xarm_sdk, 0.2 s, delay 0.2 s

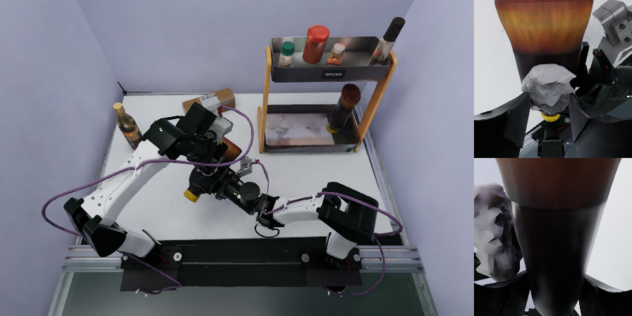R 210 127 179, 66 75 -5, 26 -29 -92, 55. L 237 105 248, 39 -34 -86, -65 -76 1, 49. Camera -161 19 949, 51 0 -86, 0 -100 0
right.set_servo_cartesian([209.8, 127.4, 178.6, -93.0, -22.4, -40.3])
right.set_gripper_position(489)
left.set_servo_cartesian([237.4, 104.6, 248.5, 179.6, -31.0, -40.5])
left.set_gripper_position(438)

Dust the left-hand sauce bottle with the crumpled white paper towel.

right.set_servo_cartesian([208.3, 128.2, 184.2, -91.8, -22.4, -40.3])
right.set_gripper_position(132)
left.set_servo_cartesian([246.8, 97.0, 252.1, 179.7, -31.2, -40.5])
left.set_gripper_position(54)
